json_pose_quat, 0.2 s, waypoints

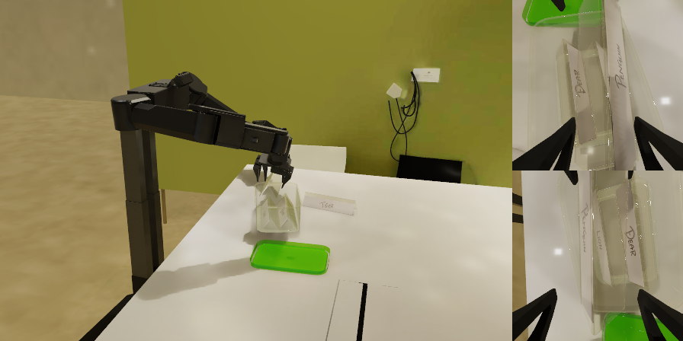R 473 -108 169, -25 22 -94, 96 17 -22, 83. L 443 23 128, 12 -69 -72, -98 -18 1, 60. Camera 992 -1666 807, -32 88 -34, 94 34 0
{"right": {"position": [0.473, -0.108, 0.169], "rotation": [0.168, -0.644, -0.746, 0.000], "gripper": 0.083}, "left": {"position": [0.443, 0.023, 0.128], "rotation": [0.244, 0.713, -0.592, 0.286], "gripper": 0.060}}

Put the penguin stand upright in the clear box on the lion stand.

{"left": {"position": [0.443, 0.022, 0.133], "rotation": [0.242, 0.709, -0.594, 0.292], "gripper": 0.019}}
